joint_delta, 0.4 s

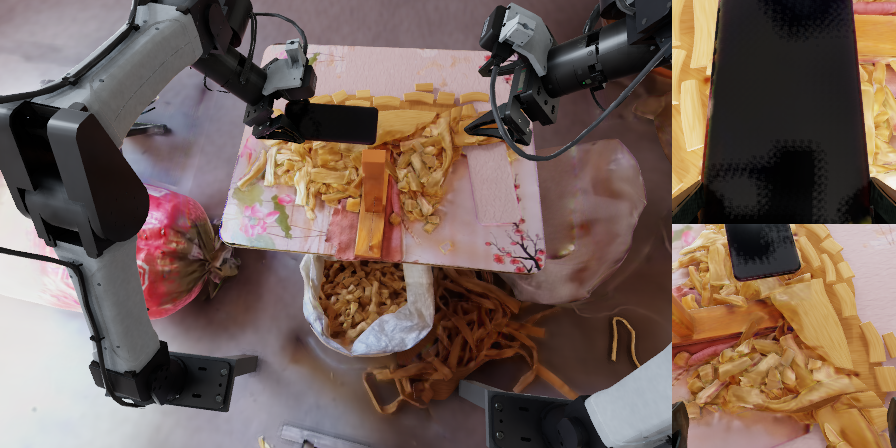R joints 9 116 113 -67 -37 -64, 431 -140 207, 17 64 -75, 98 -20 5, 98. L joints -9 131 117 -69 38 78, 450 138 108, 0 -63 -78, -100 -1 1, 76. Camera 90 10 611, 32 8 -94, 11 -99 -5

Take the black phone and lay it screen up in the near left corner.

R496490489499515513501 L575430387474509610460
